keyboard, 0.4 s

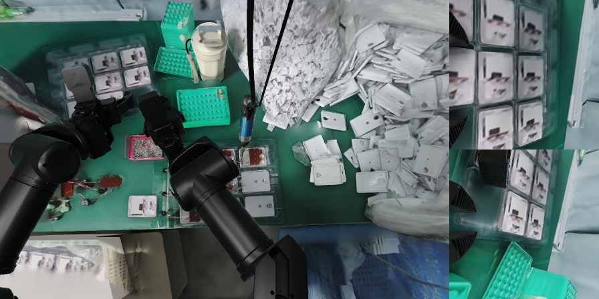R -187 728 320, -38 53 76, 90 0 44, 23. L -307 729 338, -14 73 67, 98 0 21, 82. Camera 755, 0 97 25, 100 0 0

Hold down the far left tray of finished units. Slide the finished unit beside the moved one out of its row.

R> a1 r1 x14 L> d9 f2 w1 x1
